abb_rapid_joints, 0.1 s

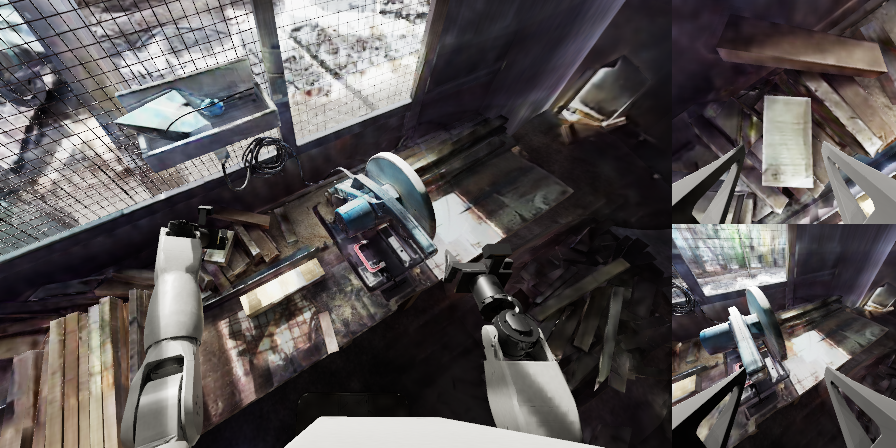R joints 30 -4 -3 127 -5 -27 1, 452 -247 360, 94 1 -35, 0 -100 -1, 89. L joints 14 16 14 -62 -23 46 35, 626 496 125, 44 1 -90, -7 -100 -5, 87. Torso joints -65. Base. Camera 159 57 949, 54 1 -84, 0 -100 -1
T_ROB_R: MoveAbsJ [29.9,-3.7,-3.1,126.7,-4.7,-27.2,0.6], vmax, fine, tool0;
T_ROB_R: g_MoveTo 89.2;
T_ROB_L: MoveAbsJ [13.6,16.4,14.1,-62.2,-22.6,46.4,35.1], vmax, fine, tool0;
T_ROB_L: g_MoveTo 87.1;
Set_torso [-65.0];
Set_base [0.0,0.0,0.0];

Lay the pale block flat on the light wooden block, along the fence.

T_ROB_L: MoveAbsJ [13.7,16.1,14.2,-61.2,-22.4,45.5,34.8], vmax, fine, tool0;
T_ROB_L: g_MoveTo 87.9;
